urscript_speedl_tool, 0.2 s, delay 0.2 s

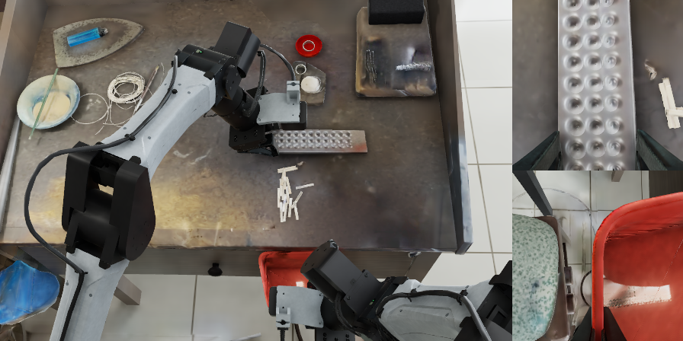R 4 900 182, -47 87 12, 4 -12 99, 5. L -45 836 478, 44 90 0, -4 2 -100, 48. Camera 859, -8 89 44, 100 9 0

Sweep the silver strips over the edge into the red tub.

speedl(in_tool([0.000, 0.000, 0.000, 0.00, 0.00, 0.00]), a=5) # right
rq_move(255) # right
speedl(in_tool([-0.012, -0.009, 0.024, -0.01, 0.02, 0.00]), a=5) # left
rq_move(244) # left
